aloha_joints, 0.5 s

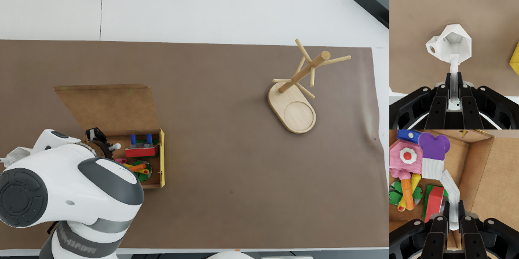R joints 45 44 16 -55 -20 109 -46, 494 231 174, 22 10 -97, 93 28 23, 13. L joints -18 -3 29 -112 4 94 10, 453 544 187, -29 -1 -96, 5 -100 0, 13. Camera 462 0 751, 15 -2 -99, 1 -100 2
[-0.321, -0.057, 0.501, -1.951, 0.078, 1.639, 0.174, 0.14, 0.778, 0.760, 0.279, -0.960, -0.351, 1.899, -0.806, 0.14]

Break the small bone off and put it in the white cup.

[-0.323, -0.004, 0.502, -1.903, 0.060, 1.630, 0.229, 0.00, 0.884, 0.948, 0.216, -0.696, -0.473, 1.848, -0.952, 0.00]
